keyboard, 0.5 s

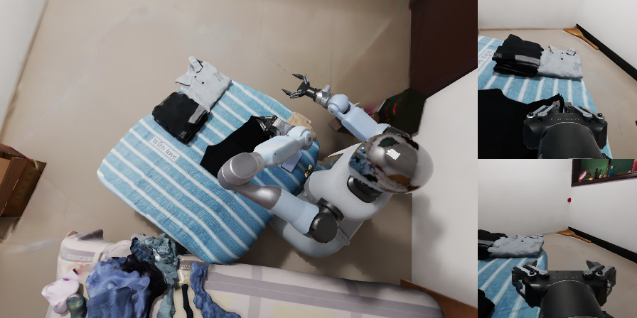R 267 1253 692, -79 25 56, 57 0 82, 103. L 104 1198 461, -53 66 54, 58 -19 79, 10. Camera 1414, 1 98 21, 100 -1 0

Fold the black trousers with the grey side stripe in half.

L> d26 f50 w30 i1 l3 x10
